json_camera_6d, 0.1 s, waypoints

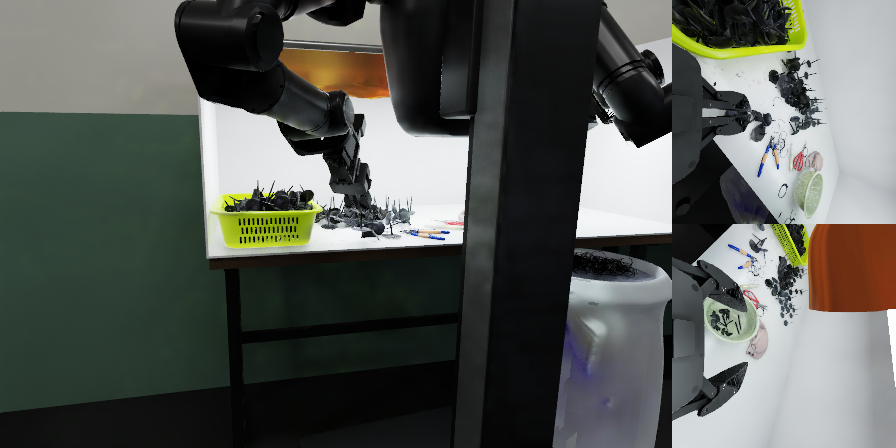R 575 -214 1228, -53 44 72, 77 -12 63, 92. L 63 -35 1051, 23 47 85, 95 6 -29, 2. Camera 245, 0 -98 -19
{"right": {"position": [0.575, -0.214, 1.228], "rotation": [-0.363, -0.890, 0.275, 0.765, -0.116, 0.633], "gripper": 0.092}, "left": {"position": [0.063, -0.035, 1.051], "rotation": [0.189, -0.882, 0.432, 0.954, 0.061, -0.293], "gripper": 0.002}}

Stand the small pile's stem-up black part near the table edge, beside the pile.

{"right": {"position": [0.575, -0.214, 1.228], "rotation": [-0.363, -0.890, 0.275, 0.765, -0.116, 0.633], "gripper": 0.092}, "left": {"position": [0.063, -0.021, 1.054], "rotation": [0.193, -0.882, 0.430, 0.952, 0.061, -0.301], "gripper": 0.000}}
